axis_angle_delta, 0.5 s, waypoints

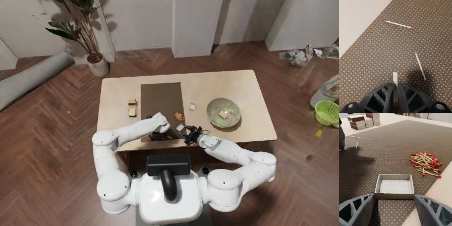R 454 -97 8, 64 61 -47, 69 -72 0, 49. L 452 96 13, 27 22 -94, 66 -75 1, 4. Camera -118 -1 1262, 49 -1 -87, -3 -100 -1

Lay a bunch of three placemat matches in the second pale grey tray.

right position: 0.0 0.0 0.0; rotation: -0.78 0.23 0.59 0.1; gripper: 4.7
left position: 0.2 -0.2 2.2; rotation: 0.48 0.74 0.47 1.2; gripper: 0.0
